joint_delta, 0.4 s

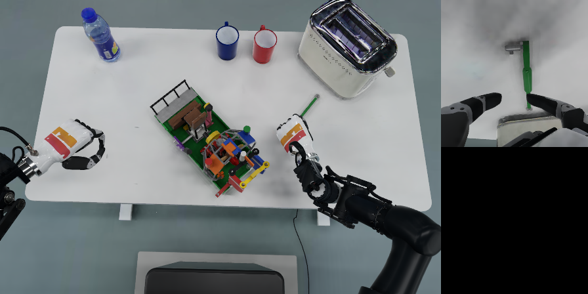R joints 81 -26 -38 78 -108 -13 -35, 521 -218 62, 45 -29 -85, 68 72 12, 26, tips -8 107 204, -9 157 208, -16 119 145, -37 123 145, -55 128 144. L joints -23 68 -56 -88 88 -10 -27, 402 285 222, -2 -55 -83, 91 -36 22, 0, tips -17 137 179, -10 163 178, 1 134 131, 21 141 129, 39 150 128. Camera 182 -12 1023, 29 1 -96, 4 -100 0

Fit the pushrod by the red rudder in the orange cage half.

R459535527454449539486497i500499500m500500500 L500502499501499501500500t500500500i500500500
